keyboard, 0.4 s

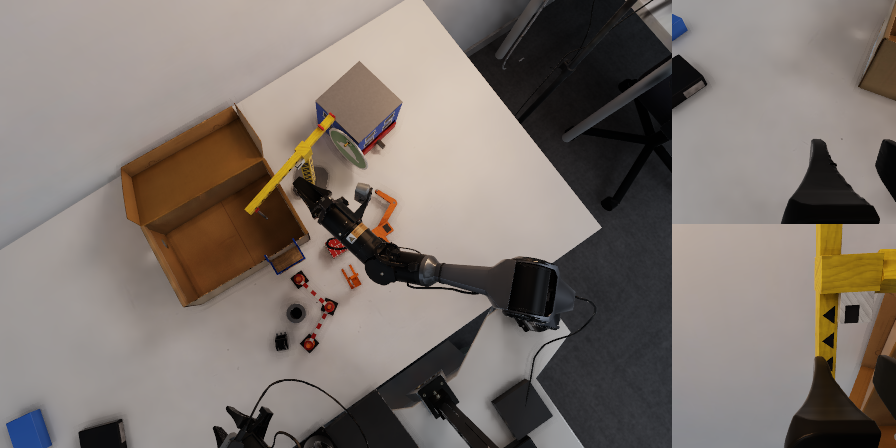R -67 836 211, -73 3 68, 2 100 -2, 32. L -211 880 -240, -67 62 42, 54 2 84, 35. Camera 1088, 0 99 16, 100 0 0

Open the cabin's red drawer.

R> a1 s2
